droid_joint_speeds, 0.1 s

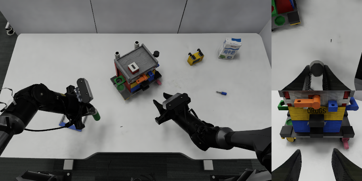R joints 42 94 -22 8 -43 -6, 294 -71 116, 72 54 -43, 60 -80 0, 40. L joints -9 71 -44 -32 54 81, 231 174 165, 17 -46 -87, -94 -35 0, 14. Camera -14 16 840, 43 1 -90, 2 -100 0

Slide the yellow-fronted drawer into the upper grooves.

[0.00, 0.00, 0.00, 0.00, 0.00, 0.00, 0.60, -0.15, 0.36, -0.57, 0.13, 0.02, -0.44, 1.00]
